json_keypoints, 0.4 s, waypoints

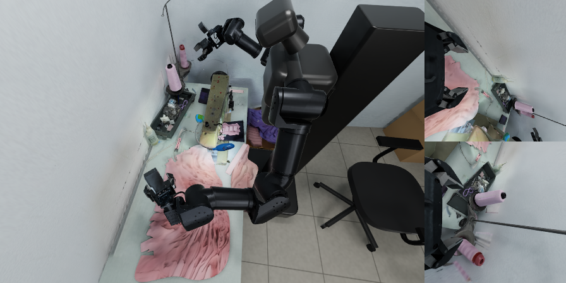R 462 -434 272, 76 31 -57, 37 -93 0, 107. L 470 404 227, 55 -61 -57, -75 -67 -1, 85. Camera 207 638 955, 7 -53 -84, -99 -13 0
{"right": {"points": [370.6, -470.6, 340.6, 438.3, -374.9, 272.4, 485.7, -492.3, 272.2]}, "left": {"points": [404.3, 476.8, 295.3, 431.3, 368.8, 226.4, 509.4, 438.3, 227.4]}}

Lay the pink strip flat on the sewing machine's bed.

{"left": {"points": [358.5, 480.9, 259.9, 361.1, 374.5, 188.6, 441.5, 413.3, 189.7]}}
